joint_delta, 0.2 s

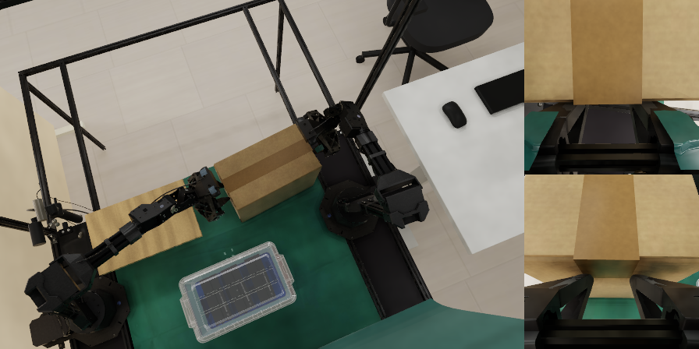R joints 23 15 3 -23 29 30, -180 69 32, -8 71 -70, 99 13 1, 38. L joints -91 -22 37 28 79 -105, -221 380 33, 3 -46 -89, -99 -11 2, 38. Camera 118 90 1105, -28 10 -96, 37 93 -1

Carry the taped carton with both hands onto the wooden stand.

R488506461518524479499 L539492476515537534499
